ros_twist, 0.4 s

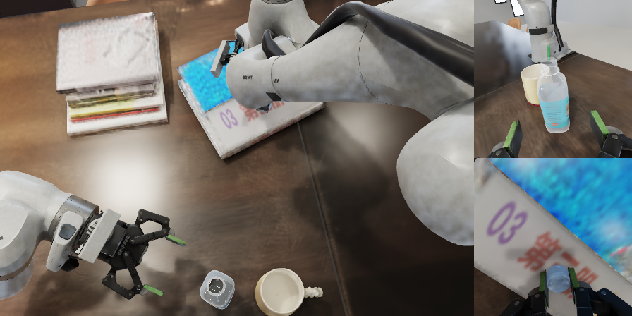R 595 -97 46, 1 -1 -100, 94 -34 1, 31. L 223 134 128, -48 -84 -26, -87 50 0, 88. Camera 115 36 848, 39 -5 -92, -13 -99 0

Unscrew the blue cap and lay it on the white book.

right_twist: {linear: {x: 0.001, y: 0.001, z: 0.000}, angular: {x: 0.00, y: 0.00, z: 0.00}}
right_gripper: {position: 0.071}
left_twist: {linear: {x: 0.000, y: 0.000, z: 0.000}, angular: {x: 0.00, y: 0.00, z: 0.00}}
left_gripper: {position: 0.088}
